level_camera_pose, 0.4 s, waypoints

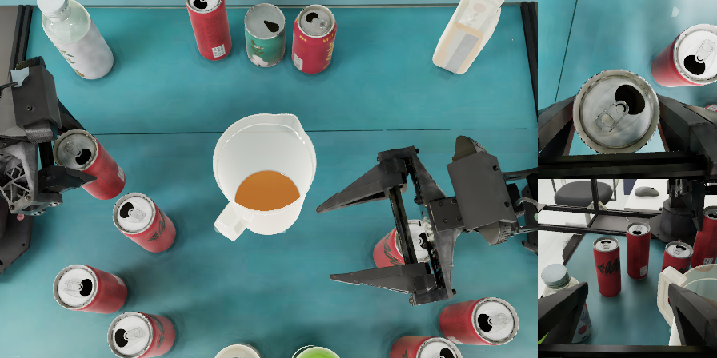R 61 537 92, -97 20 -16, -17 -1 99, 64. L -237 635 218, 54 83 13, 25 -1 -97, 54. Camera 807, -1 96 28, 100 1 0
R515634273403520484483499599064 L441659305554583513525499403054

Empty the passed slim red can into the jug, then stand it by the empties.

R515634273403520484483499599065 L446632301557582509517499401043
